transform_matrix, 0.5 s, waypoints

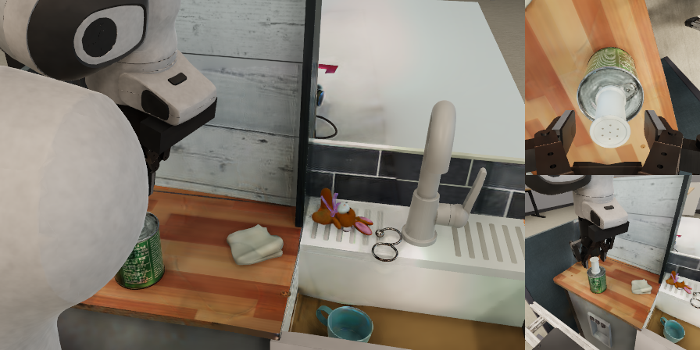R 323 44 259, 7 19 -98, -94 34 0, 55. Camera -181 -221 639, 83 16 -54, 20 -98 0
matrix: -0.334 -0.940 0.074 0.323 -0.920 0.342 0.191 0.044 -0.204 -0.004 -0.979 0.259; gripper: 0.055

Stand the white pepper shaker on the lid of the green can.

matrix: -0.333 -0.940 0.073 0.323 -0.920 0.341 0.191 0.045 -0.204 -0.003 -0.979 0.311
